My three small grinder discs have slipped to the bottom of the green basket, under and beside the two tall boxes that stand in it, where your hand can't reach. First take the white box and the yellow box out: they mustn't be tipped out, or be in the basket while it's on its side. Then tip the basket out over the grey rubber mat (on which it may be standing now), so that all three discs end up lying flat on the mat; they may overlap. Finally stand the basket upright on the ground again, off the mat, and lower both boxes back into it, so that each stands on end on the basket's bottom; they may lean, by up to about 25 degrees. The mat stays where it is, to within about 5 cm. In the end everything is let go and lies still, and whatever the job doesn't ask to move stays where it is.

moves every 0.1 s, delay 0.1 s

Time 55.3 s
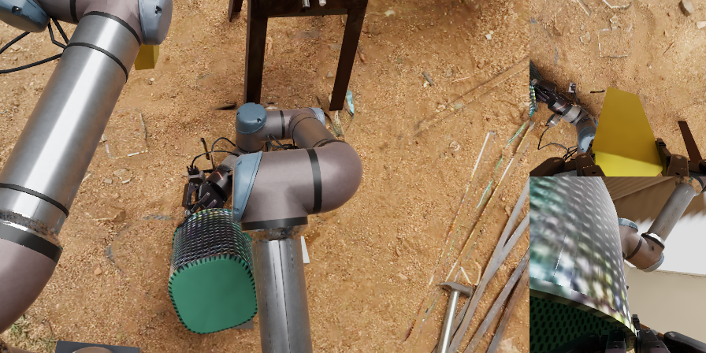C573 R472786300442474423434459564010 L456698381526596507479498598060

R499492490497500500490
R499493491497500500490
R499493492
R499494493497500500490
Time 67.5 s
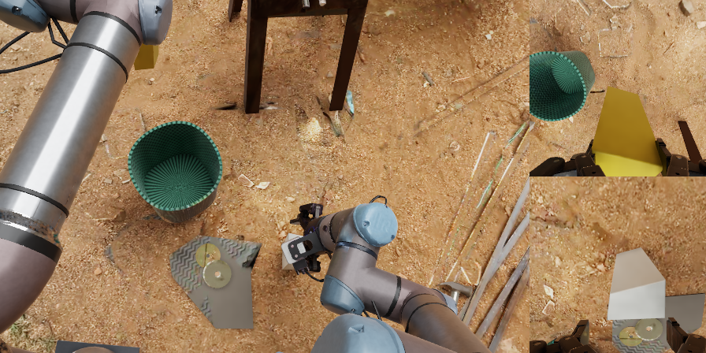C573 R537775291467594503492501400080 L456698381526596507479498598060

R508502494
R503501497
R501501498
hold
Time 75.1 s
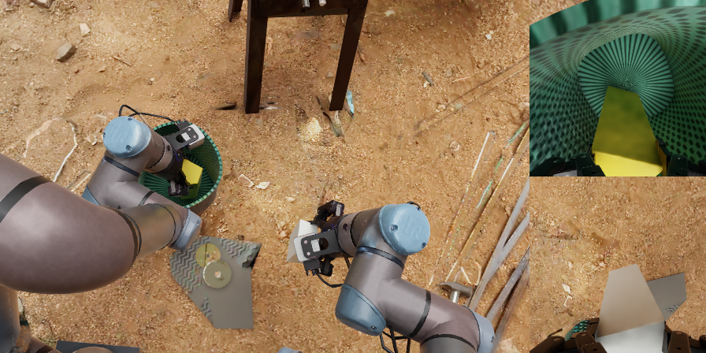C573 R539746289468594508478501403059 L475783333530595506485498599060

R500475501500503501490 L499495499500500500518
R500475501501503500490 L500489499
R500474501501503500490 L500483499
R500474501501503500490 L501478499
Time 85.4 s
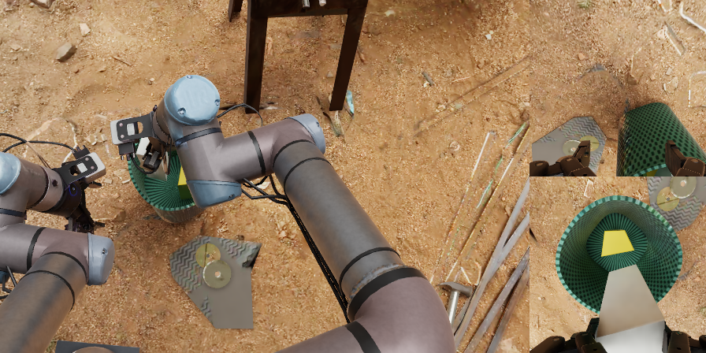C573 R460740334467594509469499405059 L433753305530595507485498599079

R499526499
R499526500
R499526500
R499525500
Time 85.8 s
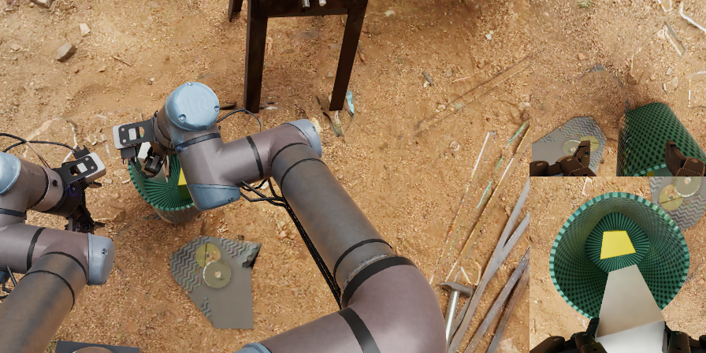C573 R460745334467594509469499405059 L433753305530595507485498599079

R499525499
R499526499
R499526499
R499526499
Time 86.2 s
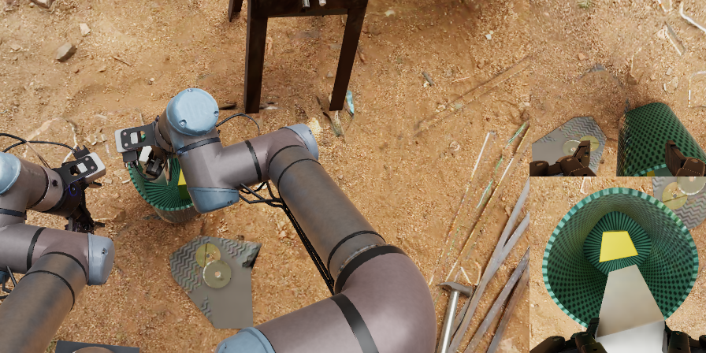C573 R459751335467594509469499405059 L433753305530595507485498599079

R499526499
R499526499
R499526500
R499526500
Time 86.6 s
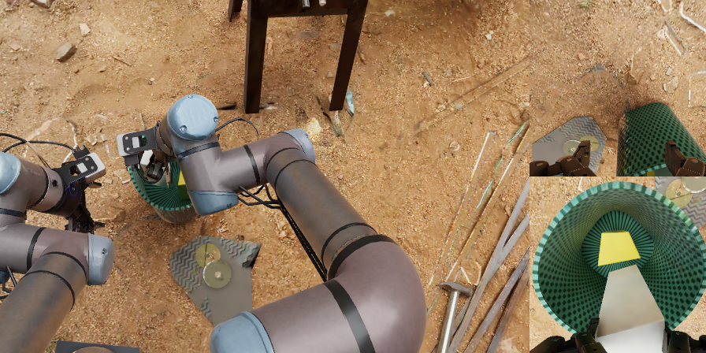C573 R459757335467594509469499405059 L433753305530595507485498599079

R499526500
R499526499
R500526499
R500526499
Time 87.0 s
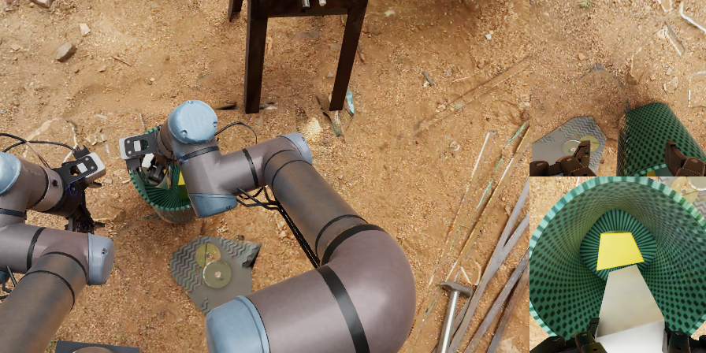C573 R459763335467594509469499405059 L433753305530595507485498599079

R500526499
R499526499
R499526499
R499525499
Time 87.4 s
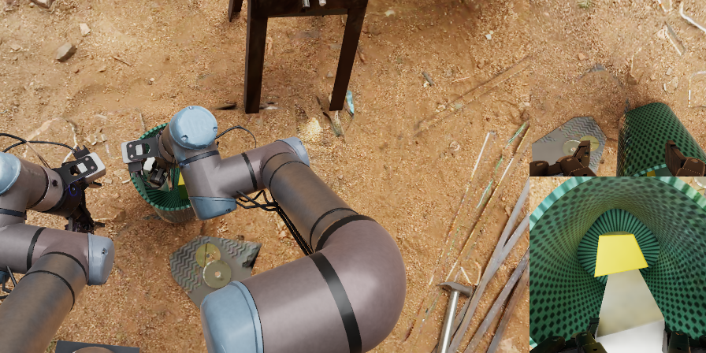C573 R458768335467594509469499405059 L433753305530595507485498599079

R499525499
R499525499
R499526500
R499524499
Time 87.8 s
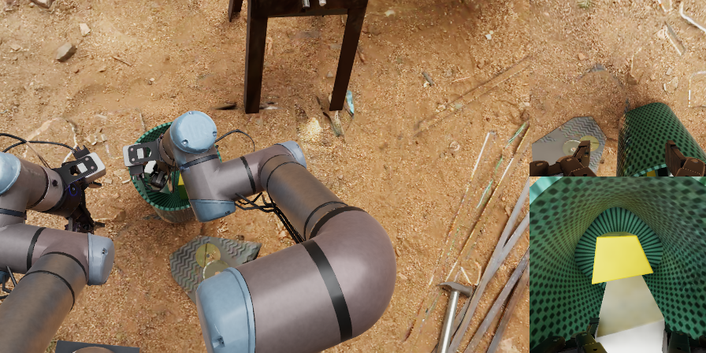C573 R458774335467594509469499405059 L433753305530595507485498599079

R500521499
R500517500
R500512500
R500508500
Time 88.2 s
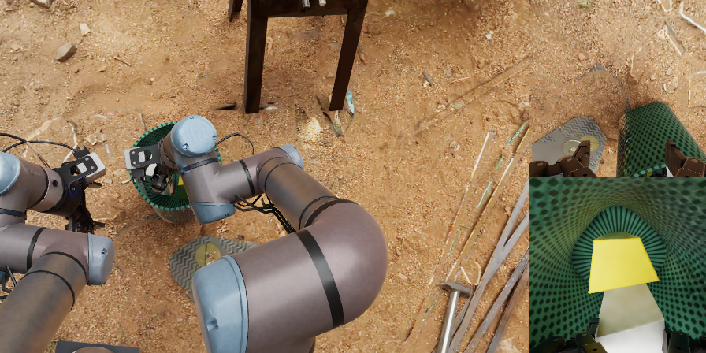C573 R458779335467594509469499405059 L433753305530595507485498599079

R500504500500500500521
R500501500500500500521
R500497500500500500521
R500493499500500500521
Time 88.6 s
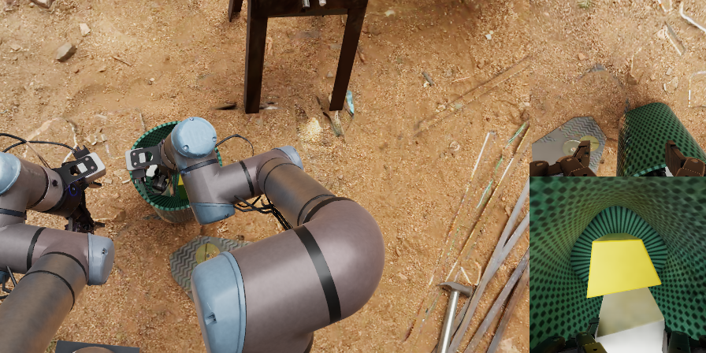C573 R458781335467594509469498405059 L433753305530595507485498599079

R500487499500500500521
R501482499500500500507
R501477499
R501475499
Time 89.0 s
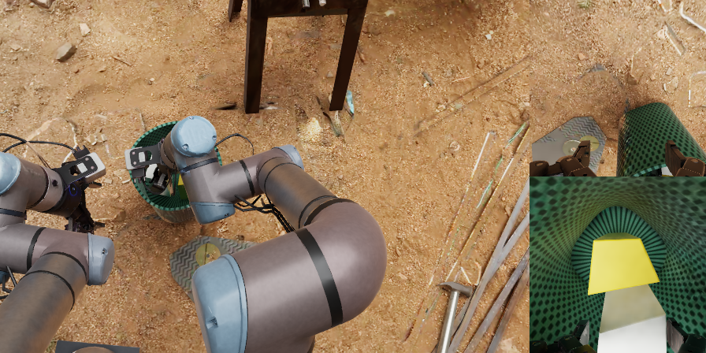C573 R458779335467594509469499405080 L433753305530595507485498599079

R502474498
R502473498
R502473498
R502475499
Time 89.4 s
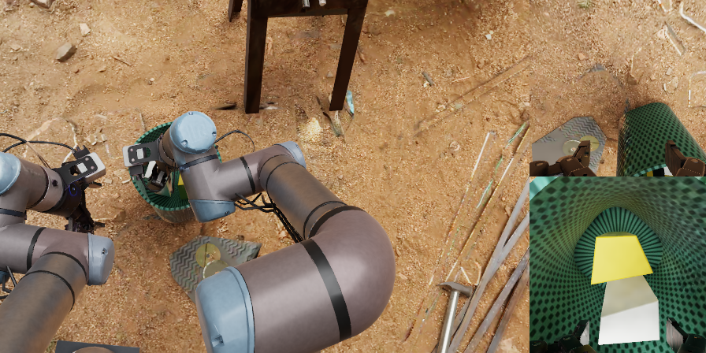C573 R458772335467594509469499405080 L433753305530595507485498599079

R502476499
R502475499
R502474499
R502473500
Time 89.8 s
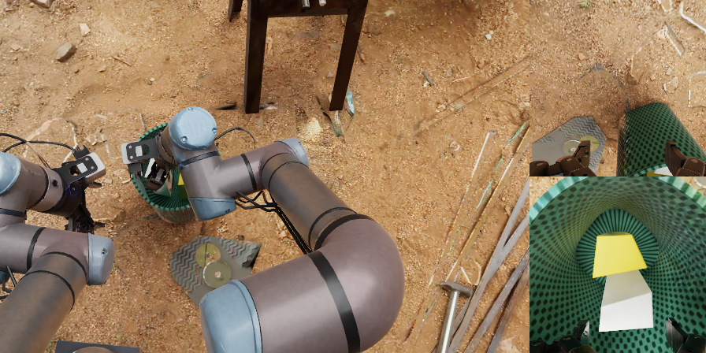C573 R458767335467594509469498405080 L433753305530595507485498599079

R502473500
R502472500
R502472499
R502474499
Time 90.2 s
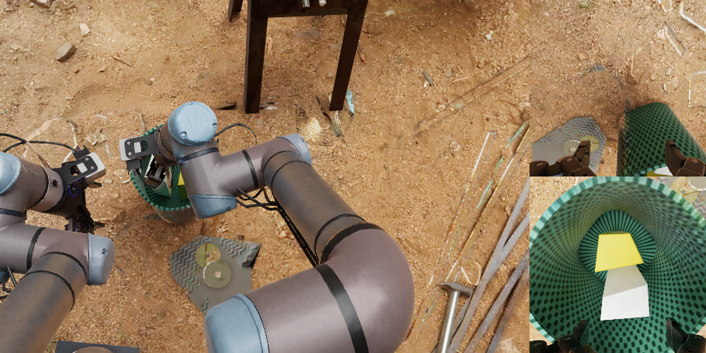C573 R459762335467594509469498405080 L433753305530595507485498599079

R502475499
R502475499
R501480500
R501486500
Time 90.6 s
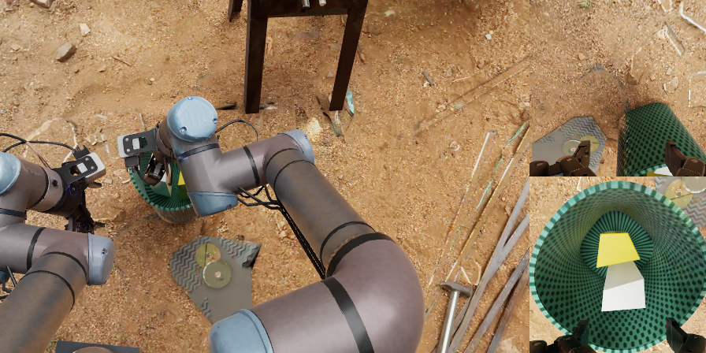C573 R459757334467594509469498405080 L433753305530595507485498599079

R501491500
R501494500
R501496500
R500496500
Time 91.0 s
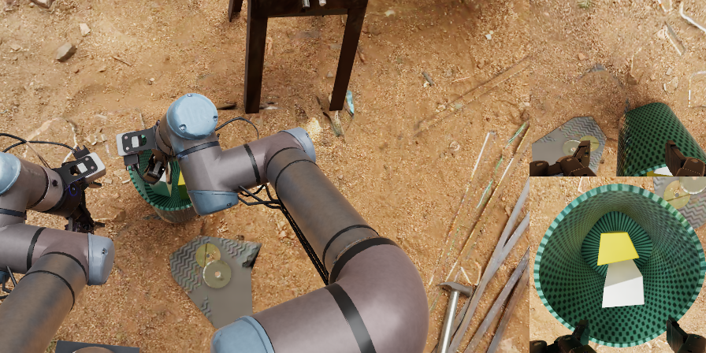C573 R459754334467594509469498405080 L433753305530595507485498599079

R500497500
R500498500
hold
hold
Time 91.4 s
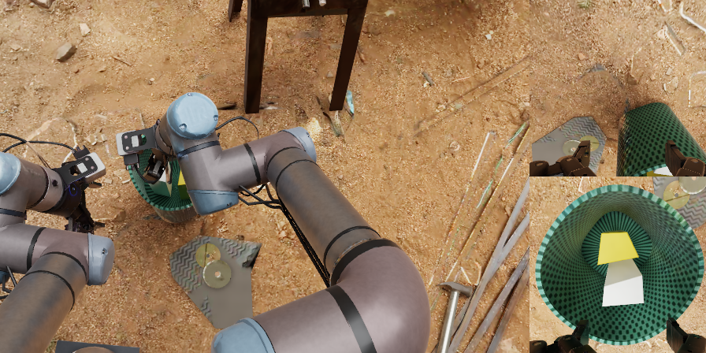C573 R459754334467594509469498405080 L433753305530595507485498599079

hold
hold
hold
hold
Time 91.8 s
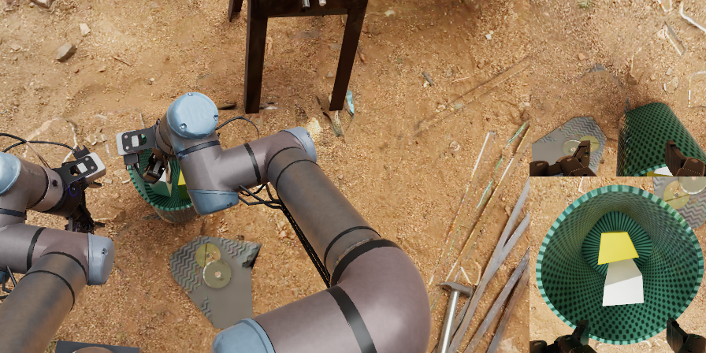C573 R459753334467594509469499405080 L433753305530595507485498599079

hold
hold
hold
hold
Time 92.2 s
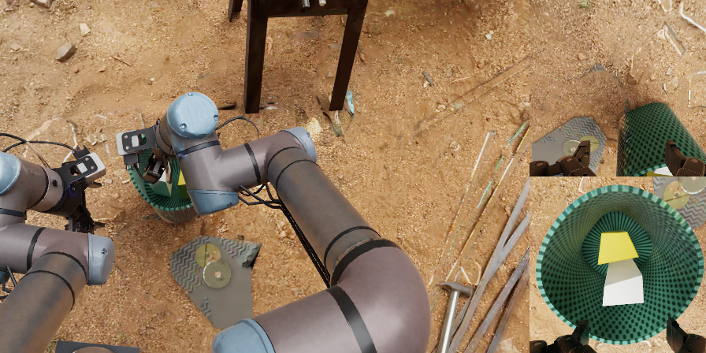C573 R459753334467594509469499405080 L433753305530595507485498599079

hold
hold
hold
hold
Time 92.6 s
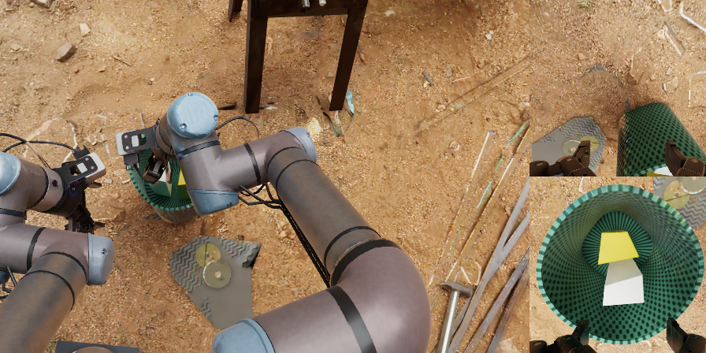C573 R459753335467594509469499405080 L433753305530595507485498599079

done
